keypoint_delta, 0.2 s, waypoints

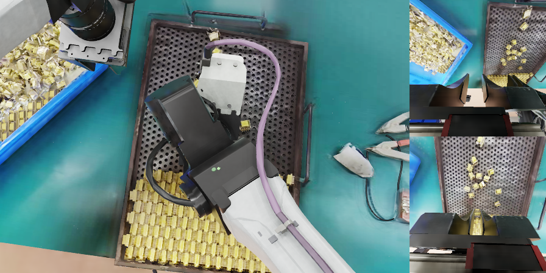R 5 683 202, 1 81 59, 99 6 -10, 15. L -139 609 296, 3 97 24, 99 1 -15, 34. Camera 751, 0 96 29, 100 0 0

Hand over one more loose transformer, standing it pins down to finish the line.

R500505495518505492488502495 L500500500500500500500500500
